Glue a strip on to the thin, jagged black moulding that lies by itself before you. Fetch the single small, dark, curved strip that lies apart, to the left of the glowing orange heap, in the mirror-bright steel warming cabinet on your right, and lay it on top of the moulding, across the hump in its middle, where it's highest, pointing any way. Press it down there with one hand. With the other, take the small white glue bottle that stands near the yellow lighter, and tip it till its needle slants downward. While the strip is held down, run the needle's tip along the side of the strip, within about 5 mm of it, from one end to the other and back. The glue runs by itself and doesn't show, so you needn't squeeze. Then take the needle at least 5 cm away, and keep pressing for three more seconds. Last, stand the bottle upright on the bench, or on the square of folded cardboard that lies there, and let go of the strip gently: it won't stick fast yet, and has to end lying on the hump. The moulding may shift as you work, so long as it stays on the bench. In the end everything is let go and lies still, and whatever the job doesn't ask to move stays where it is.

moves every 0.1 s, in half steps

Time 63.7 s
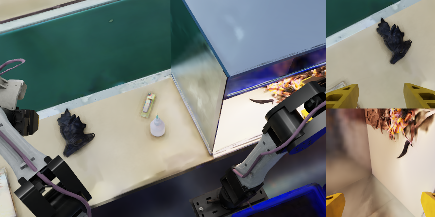C559 R599729397457559569528581449078 L411713369513588546599491488046

R493548523548420421500 L481554525527546492491
R491546522550420421495 L483554521531546493486
R489546521552420422500 L485552520534546492490
R486546522553420425495 L485552515537542494486
R486548522555420425500 L486552514539540495490
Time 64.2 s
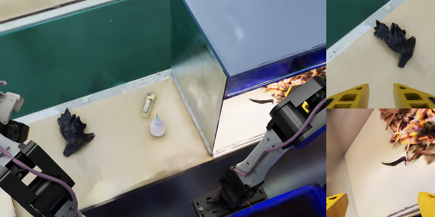C559 R597737401452560563576565497072 L406725371528580552593490464023

R484548522554420427495 L488550508541536495486
R483548521556420428500 L486548507544534494491
R483546521555420430495 L490542504541528495492
R481548520556422434500 L492536503537524494500
R482544516549430445500 L497526501531518493500
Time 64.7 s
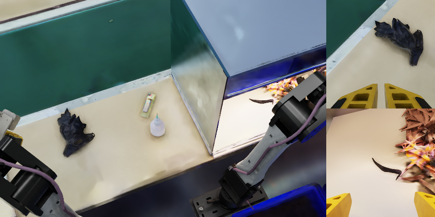C559 R593746405447562558583523551065 L401737370538570561586497449007

R481540514543440453500 L502520501527514492500
R484528508530458469500 L504514500521508491493
R484520506518472482500 L509510499515506489493
R490512502510484491500 L510504502511504489500
R491510501505490498500 L512500503509502489500
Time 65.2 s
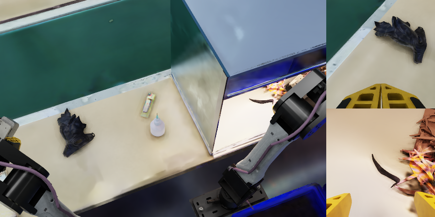C559 R592749407446563556572500570065 L400740369541565564583501445000

R492508499502494501500 L512496503506500490500
R492508499 L512494503506500490500
R492508499 L510496502506500490500
R492506499 L513496501506500490500
R492506499 L511498500505500489500
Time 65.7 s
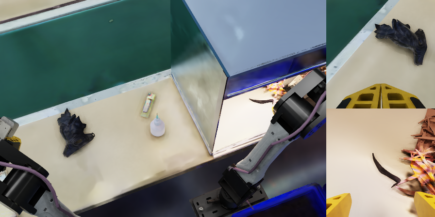C559 R591750407445563555571499571065 L400740370542563565583502445000

R494502500 L510500498502500490500
R496500500 L507500499500500494500
L504498500
hold
hold
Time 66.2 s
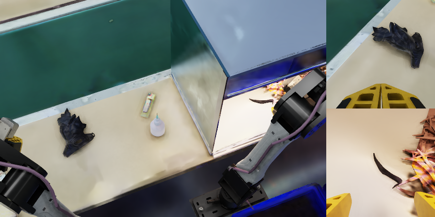C559 R591751407445563555570500571065 L401740370544561566583499445000

hold
R505502515502508496495
R512506533504516491495
R502502557508524486492
R497488579515530480495
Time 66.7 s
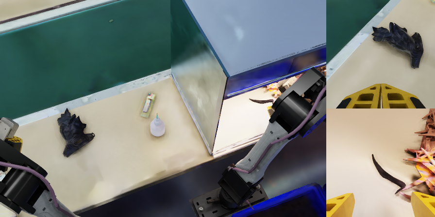C559 R588755410447564556573502568057 L401740370544561566583499445000

R488474580519530480493
R488468575521528481500
R495480552516522487500
R500492537509518493500
R508500527506514496500
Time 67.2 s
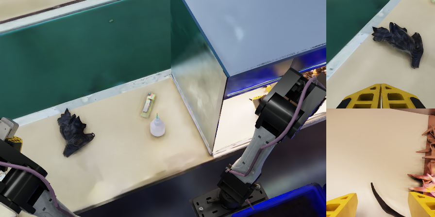C559 R579755417454563562579498561052 L401740370544561566583499445000

R508504523503512497500
R506508522503512497500
R503516519501510498500
R502520516500510500500
R502522516500510500500
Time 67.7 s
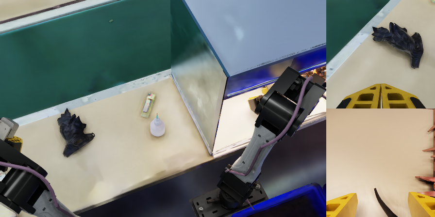C559 R576759418454563563581502558052 L401740370544561566583499445000

R504516512501508498500
R504510510501506498500
R512502514502506494500
R514500512502504494500
R514498512503504493500
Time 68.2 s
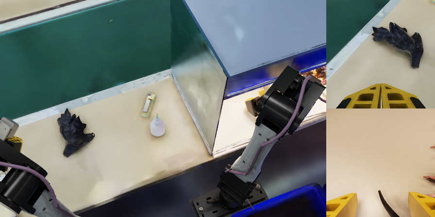C559 R575761418453563562582504557052 L401740370544561566583499445000

R515498511503504493500
R515496511505504493500
R515496511505504493500
R513496510504504495500
R510498506
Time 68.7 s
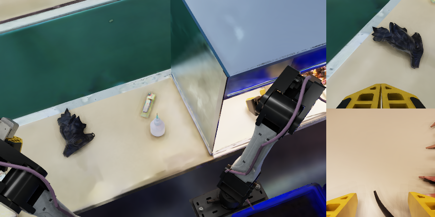C559 R576761419455563563582502557052 L401740370544561566583499445000

R507498505
R504498502
hold
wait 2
R500502500
R499504502501500498500
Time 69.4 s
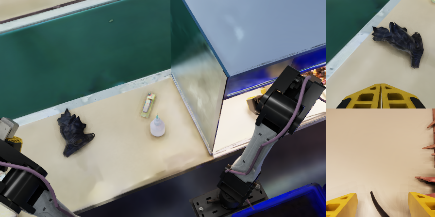C559 R577761420456563564583501556052 L401740370544561566583499445000

R499510502
R499516502
R500518500
R496518498
R496512498
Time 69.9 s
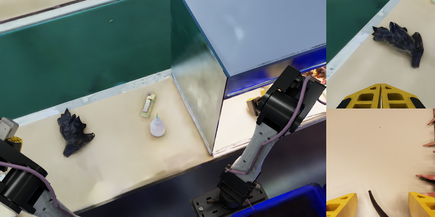C559 R577763420457563564583500556052 L401740370544561566583499445000

R498508499
R497506501
R497506501
R498506499497498501495
R496506498497498501495
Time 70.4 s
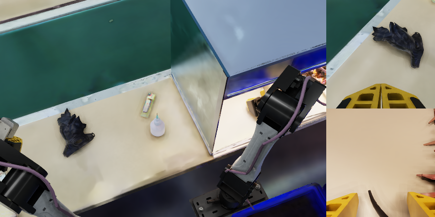C559 R577764420457563564583500556049 L401740370544561566583499445000

R498502499497500501495
R498500499499500502495
R500500500499500502495
R500500500499500502495
R500500500499500502495
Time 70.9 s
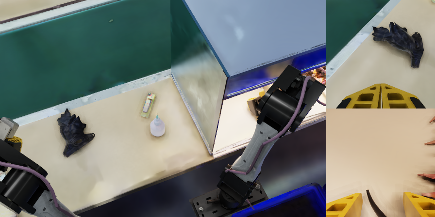C559 R577764420457563564583500556041 L401740370544561566583499445000

R500500500500500500495
R500500500500500500495
R500498500500500500495
R500500500500500500495
R500498500500500500495
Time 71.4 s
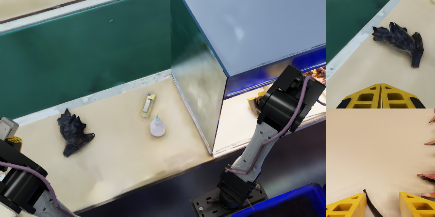C559 R577764420457563564583500556033 L401740370544561566583499445000

R500498500500500500495
R500500500500500500495
R500500500500500500495
R500500500500500500495
R502500501500500500495
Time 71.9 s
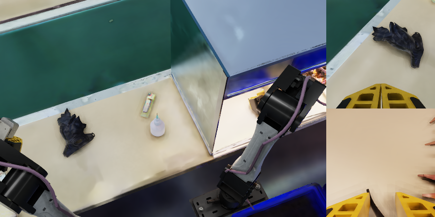C559 R576764420456563564583501556025 L401740370544561566583499445000

R502500501500500500495
R502500501500500500495
R502500501500500500495
R502500501500500500495
R502500501501500498495
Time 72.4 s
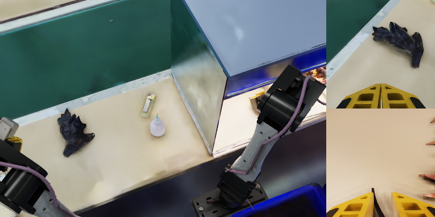C559 R576764420456563564583502556017 L401740370544561566583499445000

R500500500501500498495
R500500500501500498495
R502500501501500498495
R502502501501500498495
R502502501501500498495
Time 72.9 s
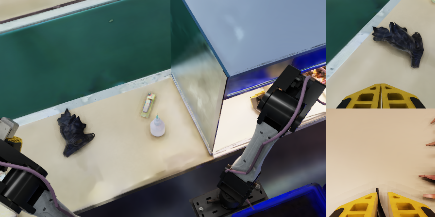C559 R576763420456563564583502556009 L401740370544561566583499445000

R503502499501500498495
R501502498498500499495
R501504498498500499495
R502506496
R503506497
R502506496
R503496499500500496508
R506486502502500494500
R508464506509500489500
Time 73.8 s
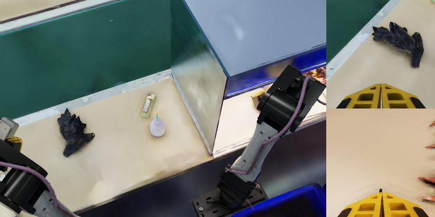C559 R576763420455562564583501556000 L401740370544561566583499445000

R512442512515500485500
R514434512516500483500
R507432514518498488500
R502448512516498494500
R496462509513498499500
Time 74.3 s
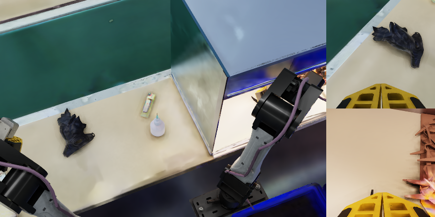C559 R579758421462564567583492555000 L401740370544561566583499445000

R497468507511496500500
R496468509511496500500
R496468509511496500500
R496466509513496501500
R496468509513498501500
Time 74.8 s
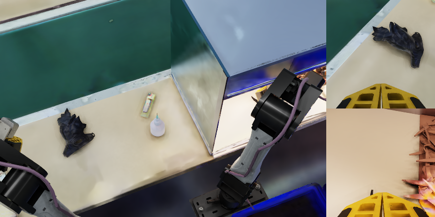C559 R579756421462563568583491555000 L401740370544561566583499445000

R497472507511496500500
R493482506507496503500
R496492505
R497496503
hold
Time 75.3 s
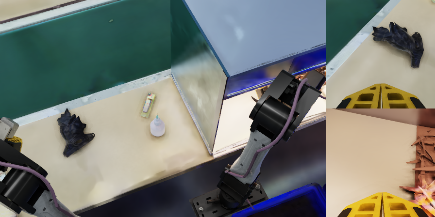C559 R578753422461560569582489556000 L401740370544561566583499445000

hold
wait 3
R501504498
R499508493496498500514
R495514487494494500507
R491522479488490502508
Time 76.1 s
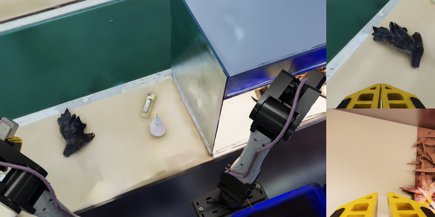C559 R578753422460561569581489557008 L401740370544561566583499445000

R491530470485486505500
R493536465482484508517
R495538459479482509512
R495534459480482511516
R495530461483484510510
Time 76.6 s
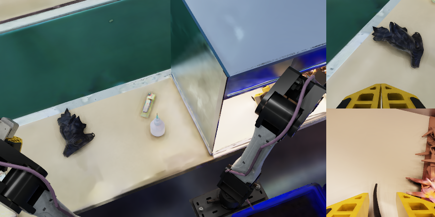C559 R579756419455564562577493564030 L401740370544561566583499445000

R500500500500500500506
R500500500
R492492510
R492494508
R491494505
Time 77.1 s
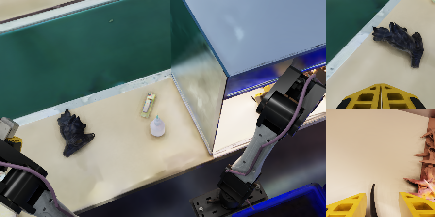C559 R580756420455564562576492565033 L401740370544561566583499445000

R493498497
R491498496
R492500494
R492500494
R493500495
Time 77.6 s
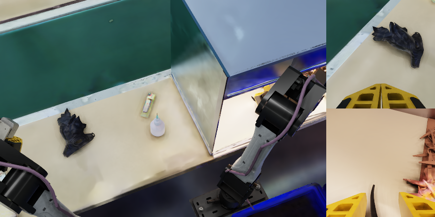C559 R579756420455564562577492564033 L401740370544561566583499445000

R495500496
R497502497
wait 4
R503502499
R506504496
R512508492498502499500
R517510490497504501500
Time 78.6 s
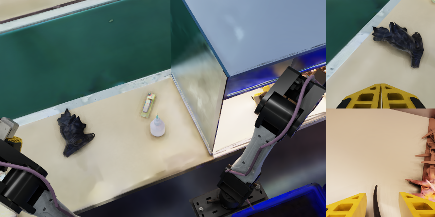C559 R579756419455564562577493563033 L401740370544561566583499445000

R516516487
R514522486496502505500
R505530487495500507500
R494538489494496510500
R489540491494496510500
